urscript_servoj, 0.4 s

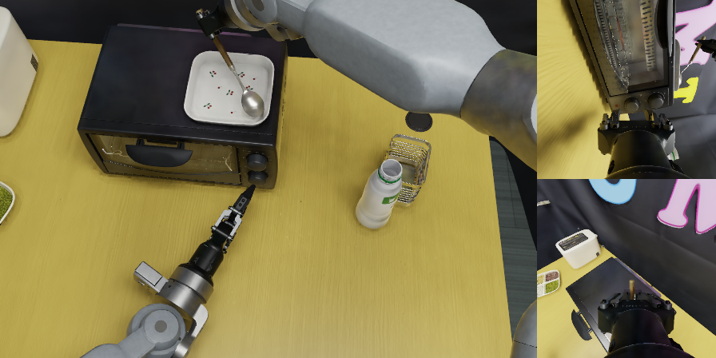R joints 41 82 -84 65 119 -39 6, 695 122 329, 47 45 -76, 69 -72 0, 11. L joints 71 -59 11 -93 -106 -19 13, 517 45 82, 91 -40 -6, -2 -20 98, 55. Camera 94 -28 995, 45 4 -89, 8 -100 0
servoj([0.7160, 1.4324, -1.4719, 1.1266, 2.0828, -0.6865, 0.1000]) # right
rq_move(228) # right
servoj([1.2418, -1.0326, 0.1984, -1.6209, -1.8483, -0.3356, 0.2312]) # left
rq_move(116) # left

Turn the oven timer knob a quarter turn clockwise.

servoj([0.6784, 1.4933, -1.5531, 1.0629, 2.0889, -0.6210, 0.0580]) # right
rq_move(254) # right
servoj([1.1676, -1.0820, 0.2068, -1.5505, -1.8463, -0.3134, 0.2098]) # left
rq_move(123) # left
